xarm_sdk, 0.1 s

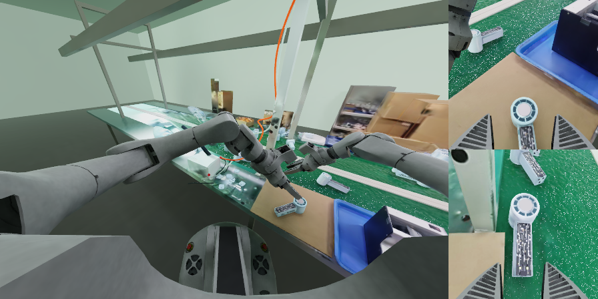R 361 -366 70, 47 42 -78, 78 -61 14, 50. L 134 -265 154, 6 -70 -71, -100 -8 0, 74. Base. Camera -238 24 557, 87 0 -50, 0 -100 1
right.set_servo_cartesian([360.6, -366.1, 70.0, 169.9, -38.0, 58.1])
right.set_gripper_position(352)
left.set_servo_cartesian([133.6, -264.5, 153.5, -179.7, -44.9, -85.4])
left.set_gripper_position(521)
base.move(0.0, 0.0, 0.0)

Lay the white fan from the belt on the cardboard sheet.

right.set_servo_cartesian([369.4, -357.7, 52.4, 170.3, -34.1, 57.2])
right.set_gripper_position(358)
left.set_servo_cartesian([133.6, -264.6, 153.5, -179.7, -44.9, -85.4])
left.set_gripper_position(524)
